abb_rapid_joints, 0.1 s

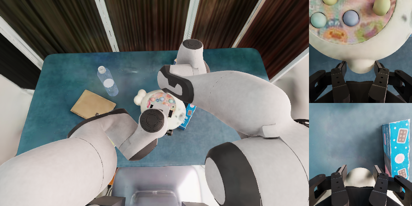R joints 10 30 3 -107 3 133 2, 604 -102 100, -8 5 -100, -59 -81 1, 50. L joints -44 6 10 -149 11 165 -74, 403 -11 105, 18 -4 -98, -24 -97 0, 52. Camera 199 -22 869, 41 4 -91, 7 -100 -2
T_ROB_R: MoveAbsJ [9.7,29.6,3.0,-107.1,2.7,132.8,1.9], vmax, fine, tool0;
T_ROB_R: g_MoveTo 50.3;
T_ROB_L: MoveAbsJ [-43.6,5.6,10.2,-149.2,10.9,164.6,-74.4], vmax, fine, tool0;
T_ROB_L: g_MoveTo 52.4;

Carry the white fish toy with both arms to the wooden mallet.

T_ROB_R: MoveAbsJ [6.7,26.5,2.5,-111.6,5.7,133.3,1.9], vmax, fine, tool0;
T_ROB_R: g_MoveTo 50.0;
T_ROB_L: MoveAbsJ [-42.8,7.6,8.0,-145.0,6.6,163.0,-67.2], vmax, fine, tool0;
T_ROB_L: g_MoveTo 42.4;
